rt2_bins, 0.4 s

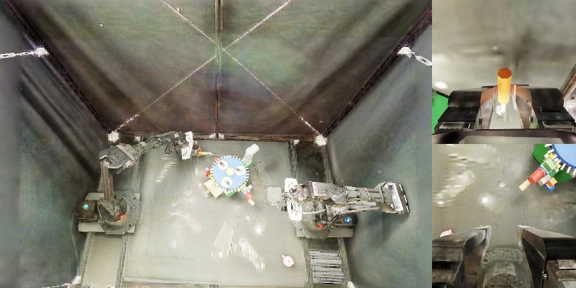R -2 -255 275, -1 29 -96, 100 0 -1, 30. L 323 96 41, 0 -48 -88, 100 0 0, 14. Camera -223 0 1250, 44 0 -90, 2 -100 1

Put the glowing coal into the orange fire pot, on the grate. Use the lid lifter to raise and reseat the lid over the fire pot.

0 128 128 128 128 128 128 126 128 127 128 128 128 128 255
